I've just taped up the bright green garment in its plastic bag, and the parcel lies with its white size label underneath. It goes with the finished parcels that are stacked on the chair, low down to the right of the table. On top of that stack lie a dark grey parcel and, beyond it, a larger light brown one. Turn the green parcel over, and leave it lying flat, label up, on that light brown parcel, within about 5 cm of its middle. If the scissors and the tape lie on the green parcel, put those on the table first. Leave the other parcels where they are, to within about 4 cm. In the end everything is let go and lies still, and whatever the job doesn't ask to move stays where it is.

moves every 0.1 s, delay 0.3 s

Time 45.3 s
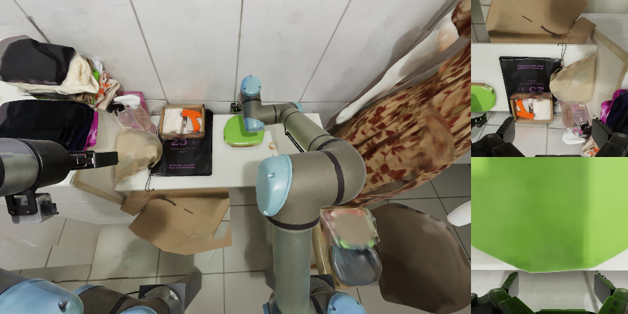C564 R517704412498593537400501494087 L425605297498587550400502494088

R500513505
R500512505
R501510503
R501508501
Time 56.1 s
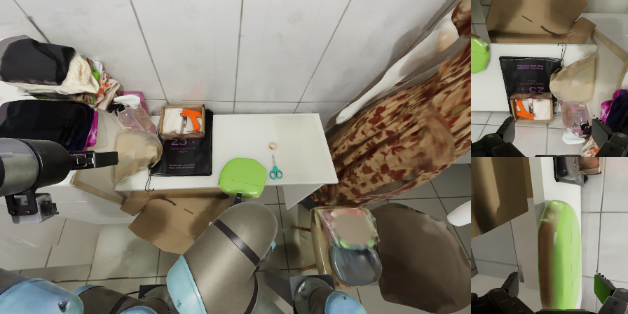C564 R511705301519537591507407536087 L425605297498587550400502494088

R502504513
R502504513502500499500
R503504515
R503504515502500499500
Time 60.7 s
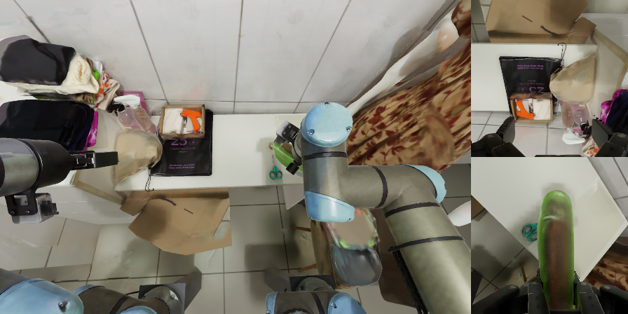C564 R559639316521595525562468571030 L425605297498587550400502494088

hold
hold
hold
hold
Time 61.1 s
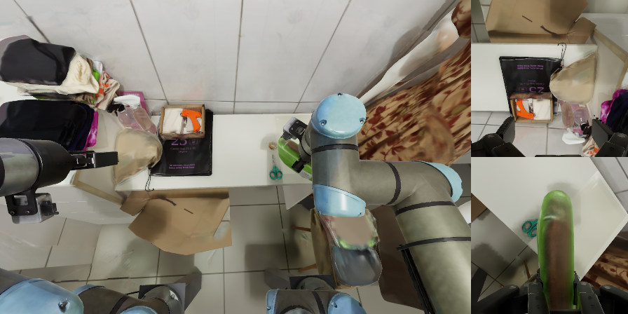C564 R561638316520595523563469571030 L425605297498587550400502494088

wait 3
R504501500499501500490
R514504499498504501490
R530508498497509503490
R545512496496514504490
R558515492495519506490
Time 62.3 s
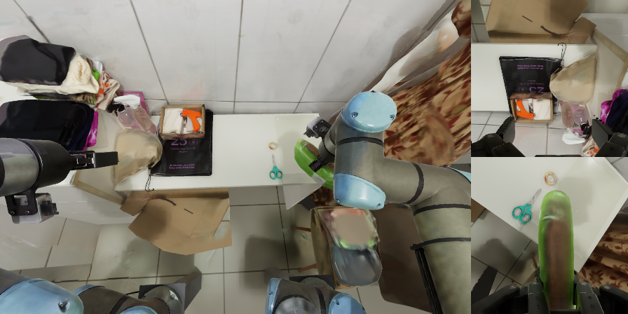C564 R578643314518597514578477559030 L425605297498587550400502494088

R572519461496532513490
R568517456498533513490
R561516453499532513490
R554514452500531512490
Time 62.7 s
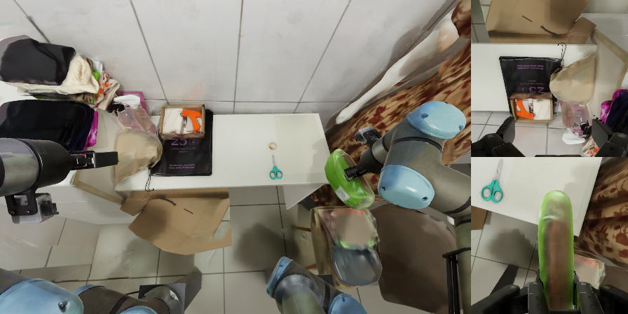C564 R605649304508600502596492528030 L425605297498587550400502494088

R546512454501529512490
R539510457502527510490
R531508462502523509490
R523506468502519507490
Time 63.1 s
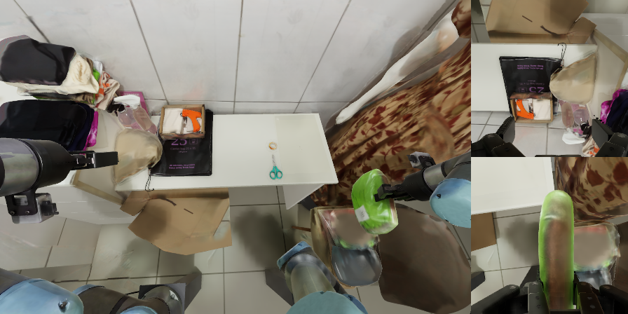C564 R627655287492600501599508488030 L425605297498587550400502494088

R516504476502515506490
R509503485501509503490
R504501494501504502490
hold
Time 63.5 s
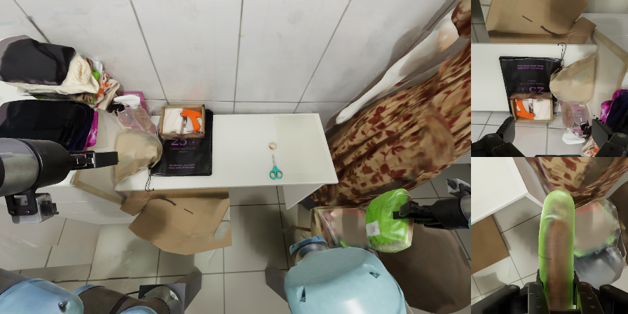C564 R638658274483598507590519461030 L425605297498587550400502494088

hold
hold
hold
hold
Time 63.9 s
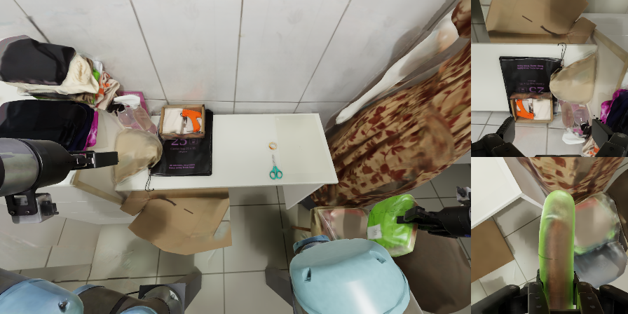C564 R640658271481598510588521457030 L425605297498587550400502494088

R502504501500501500490
R508513506501505501490
R517528512504509502490
R524542517506514503490
R527554519508517504490
R527562521508520506490
R525567521510522507490
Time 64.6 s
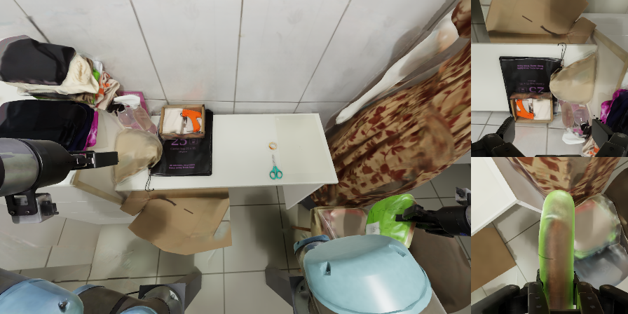C564 R644664274480597514584524451030 L425605297498587550400502494088

R521569520510523508490
R515568517511524509490
R509563515510523509490
R502556513510523509490
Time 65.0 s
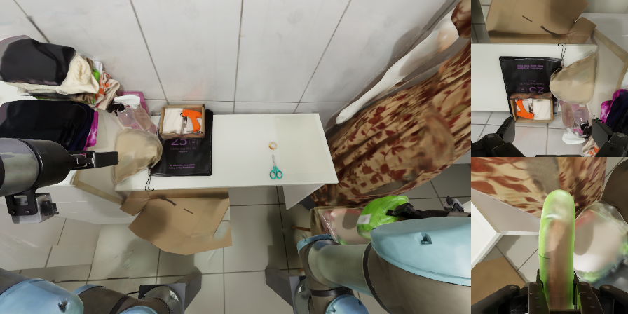C564 R654687281479593530567536435030 L425605297498587550400502494088

R498548512510521509490
R494539510509518509490
R493530508508514507490
R493521505505511505490
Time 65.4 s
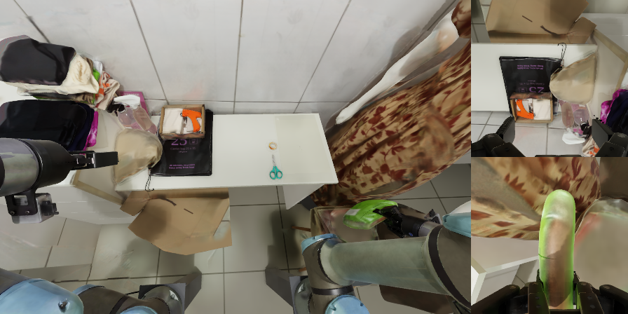C564 R657709287481586548541551425030 L425605297498587550400502494088

R495512503504507504490
R498505501501503502490
hold
hold
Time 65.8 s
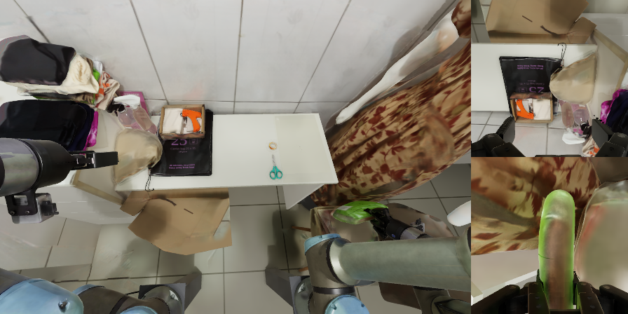C564 R655720290483579558523561424030 L425605297498587550400502494088

hold
hold
hold
R501503496502500500490
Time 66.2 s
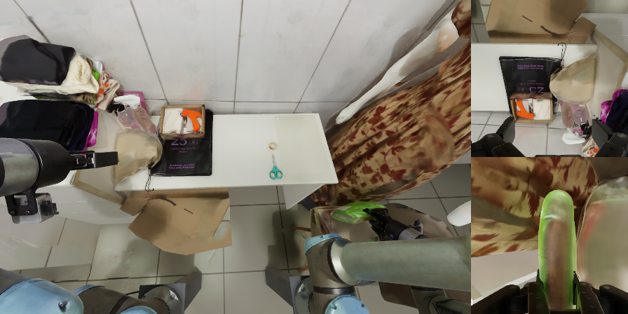C564 R655721290483579559521561424030 L425605297498587550400502494088

R502507492504500501490
R503510488505500501490
R502511488505500502490
R502511488505500502490
R503511488505500502490
R504510488504500501490
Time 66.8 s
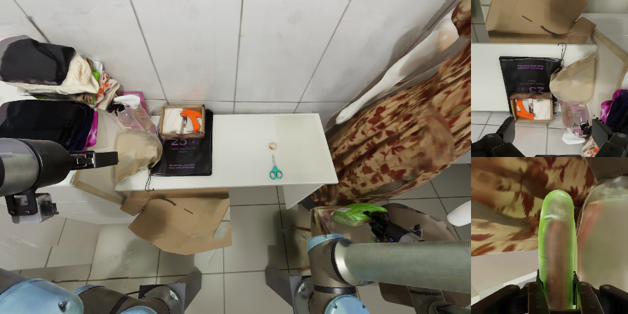C564 R656723287483576563521565427030 L425605297498587550400502494088

R504509489504500501490
R503510489504500501490
R503510489505501501490
R503511488505501501490
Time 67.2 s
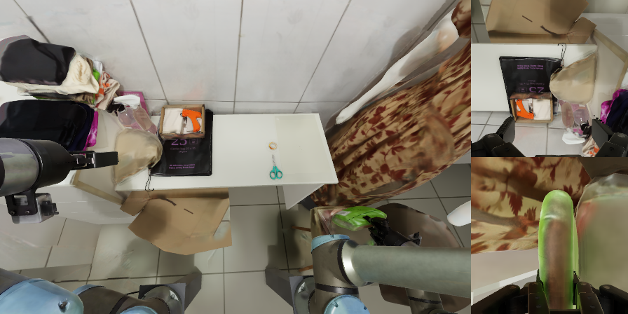C564 R657727283481572567519570431030 L425605297498587550400502494088

R503511489505500502490
R503512489505499502490
R503511489505500502490
R503511488505500501490
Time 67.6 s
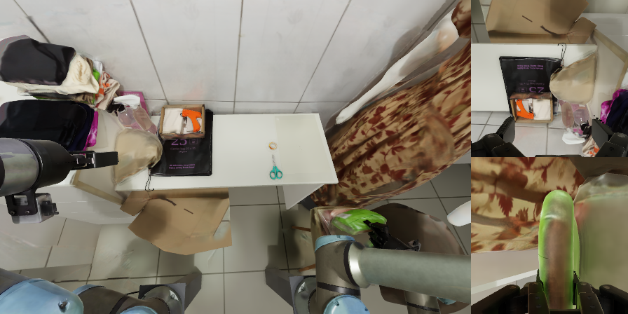C564 R658731279481567571518574435030 L425605297498587550400502494088

R503510489504500501490
R503510491504500501490
R502509494504500501490
R501509495504500501490
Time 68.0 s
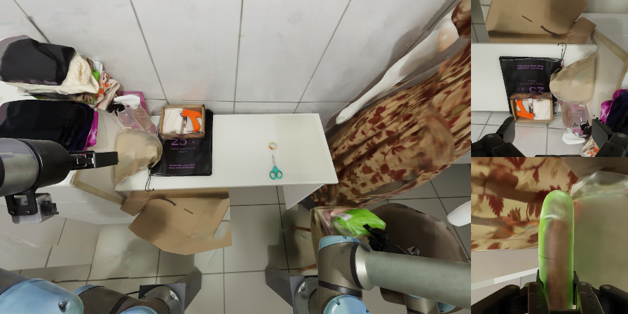C564 R659735275479562575517578440030 L425605297498587550400502494088

R501508495504500501490
R501508495503500501490
R501507495503500501490
R501506496
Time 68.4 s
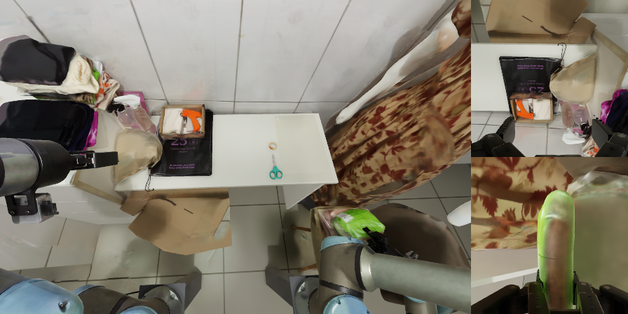C564 R660738272478558578516581444030 L425605297498587550400502494088

R501505496502500501490
R501505497502500501490
R501505497
R501504498502500500490
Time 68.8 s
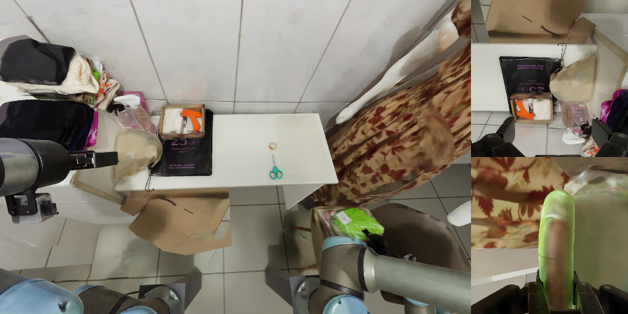C564 R660740271478556580515583446030 L425605297498587550400502494088

R500504498
R500503498502500501490
R500503498
R501503498
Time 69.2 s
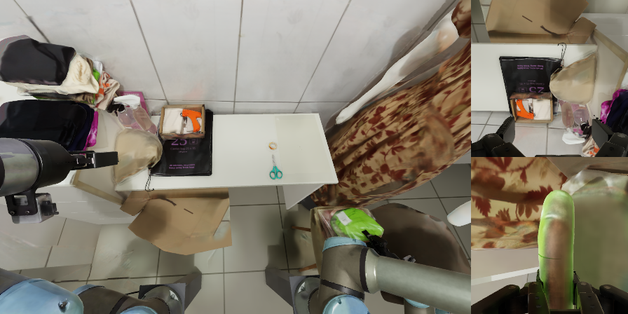C564 R660742270478554581515584448030 L425605297498587550400502494088

R500503498501500500490
R501503498
R500502498
R500502498501500500490
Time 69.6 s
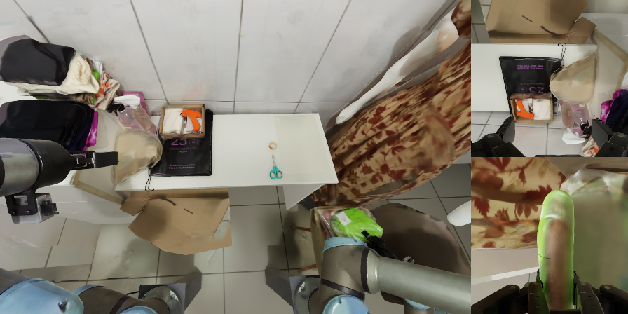C564 R660743269477552582514585450030 L425605297498587550400502494088

R500502498
R500503498502500501490
R501503499
R500503499
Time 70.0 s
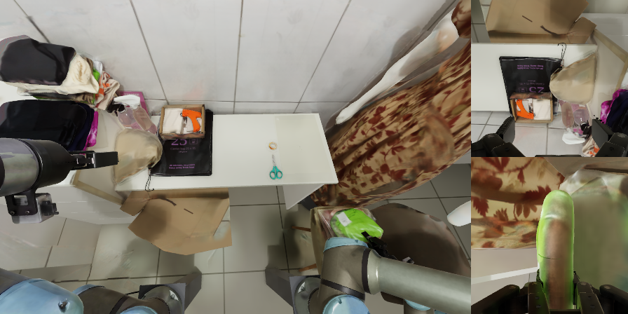C564 R661744269477551583514586450030 L425605297498587550400502494088

R500502499
R500502499
R500501499
hold
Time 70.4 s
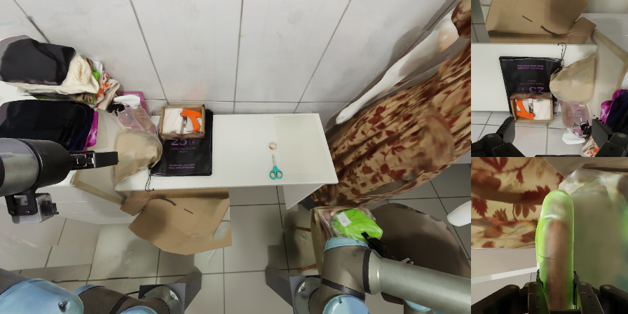C564 R661745268477550583513587452030 L425605297498587550400502494088

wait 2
R500500499501500500526
R500500499501500500526
R500500500501500500526
R500500500500500500519
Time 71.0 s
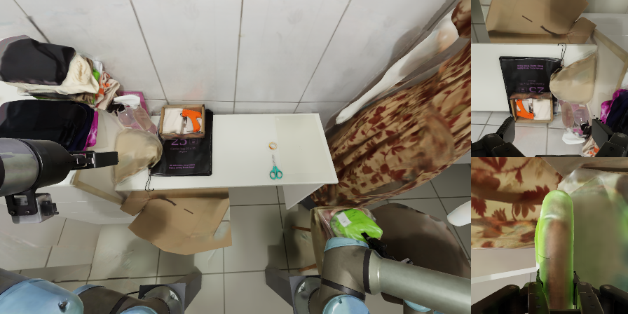C564 R661745268477550583513587452030 L425605297498587550400502494088

R500500500500500500506
hold
hold
hold
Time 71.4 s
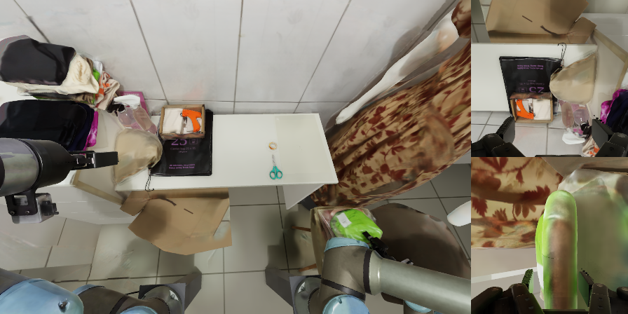C564 R661745268477549584513587452056 L425605297498587550400502494088

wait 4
R504491486
R508482473
R512474463
R511474463499500499500
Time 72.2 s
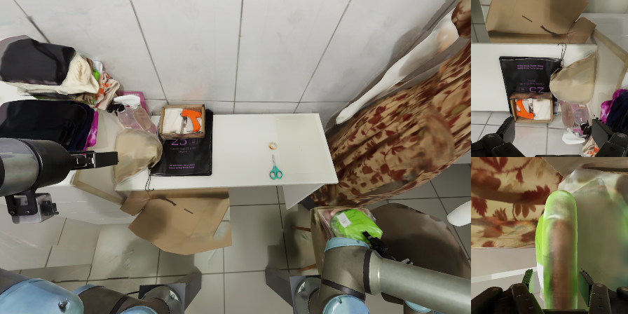C564 R661745268477549584513587453056 L425605297498587550400502494088

R508462474491500497510
R505452485484500495510
R502442495479500494521
R502442495479500494511
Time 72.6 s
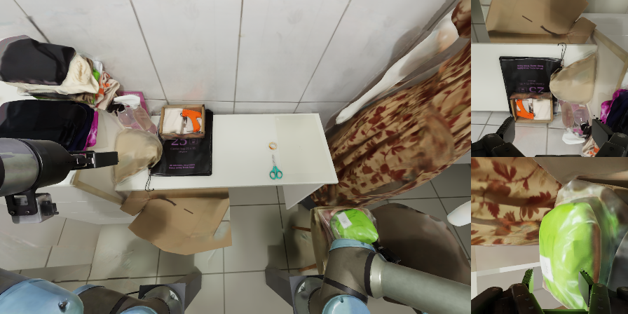C564 R664736255477550583514586451056 L425605297498587550400502494088

R501440496478500494521
R501440496478500494511
R501462498486500496511
R501484499495500498500
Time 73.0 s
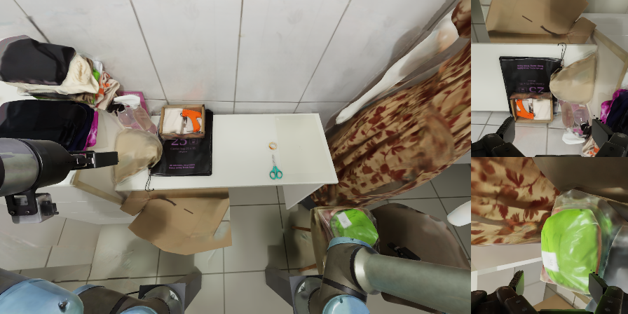C564 R665716252481571568519570432077 L425605297498587550400502494088

hold
hold
hold
hold
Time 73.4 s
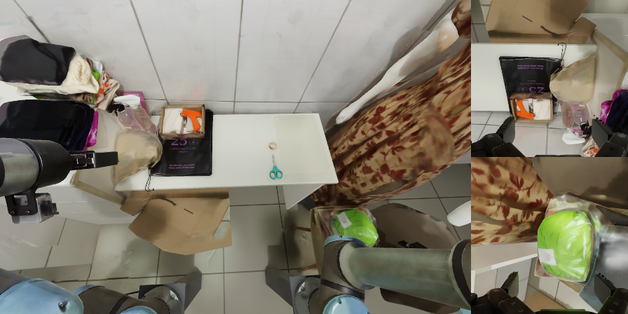C564 R665703251484581556522558422087 L425605297498587550400502494088

hold
hold
hold
hold
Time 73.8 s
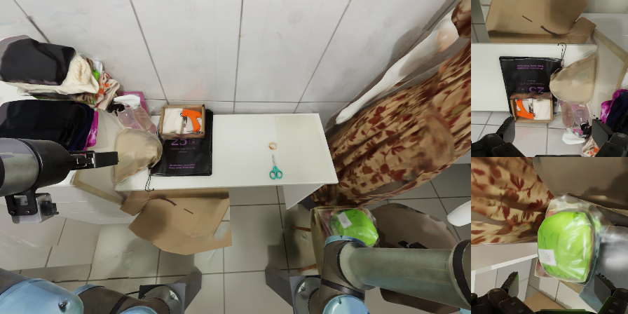C564 R665703251485581556522558422087 L425605297498587550400502494088

hold
hold
hold
hold
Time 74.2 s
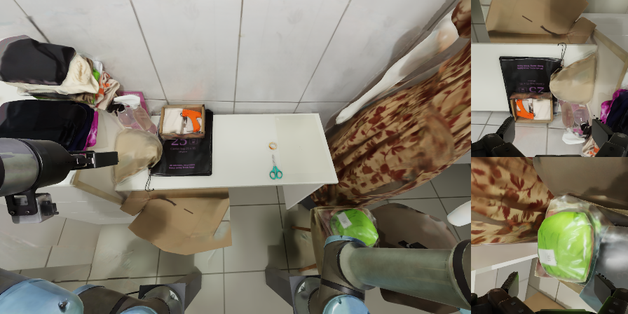C564 R665703251485581556522558422087 L425605297498587550400502494088

hold
hold
hold
hold
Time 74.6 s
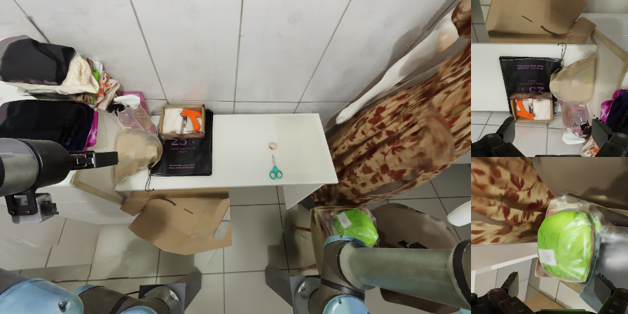C564 R665703251485581556522558422087 L425605297498587550400502494088

done
